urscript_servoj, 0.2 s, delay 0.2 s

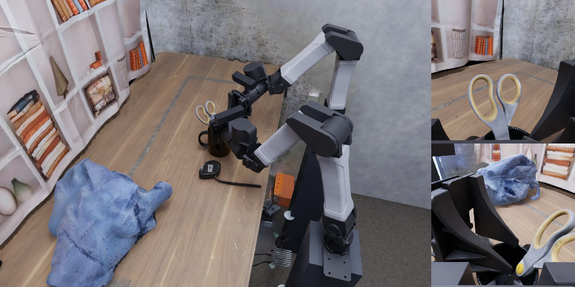R joints 8 94 44 27 -46 -16, 390 -80 108, 54 80 -28, 83 -56 -1, 22. L joints -27 111 48 60 23 -4, 421 -42 117, 64 -77 -4, -76 -64 9, 47. Camera 228 751 807, 18 -71 -68, -97 -25 0
servoj([0.1445, 1.6389, 0.7633, 0.4761, -0.7953, -0.2867]) # right
rq_move(179) # right
servoj([-0.4677, 1.9376, 0.8445, 1.0525, 0.4028, -0.0777]) # left
rq_move(91) # left

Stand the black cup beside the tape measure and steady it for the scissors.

servoj([0.1636, 1.6197, 0.8265, 0.3823, -0.7669, -0.2736]) # right
rq_move(181) # right
servoj([-0.4011, 1.7069, 0.6915, 0.9989, 0.4720, -0.0796]) # left
rq_move(93) # left
